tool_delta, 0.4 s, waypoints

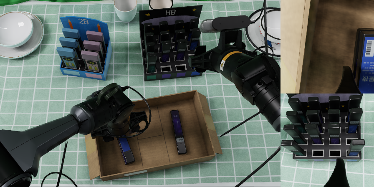R 161 636 377, -13 76 64, 99 6 13, 61. L -62 812 235, -1 100 0, 94 1 35, 43. Camera 851, -1 92 39, 100 1 0

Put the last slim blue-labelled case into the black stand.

R496499496501499498501 L500499506499500501501
